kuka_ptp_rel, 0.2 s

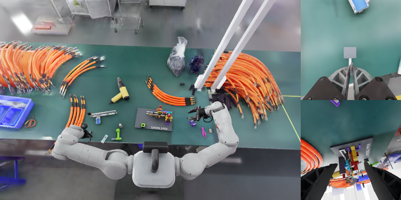R joints -7 -27 -18 -59 -122 5 -75, 445 -299 151, 6 73 -68, -96 24 17, 58. L joints -52 -20 116 -82 -91 11 -24, 278 554 37, 22 -7 -97, -24 -97 2, 4. Camera -104 26 1395, 48 0 -88, 3 -100 1

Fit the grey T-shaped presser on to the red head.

R: GRIP(58.9)
L: PTP_REL {A1 -4.49, A2 -3.71, A3 5.28, A4 -2.36, A5 -2.28, A6 -0.79, A7 -1.14}
L: GRIP(0.0)
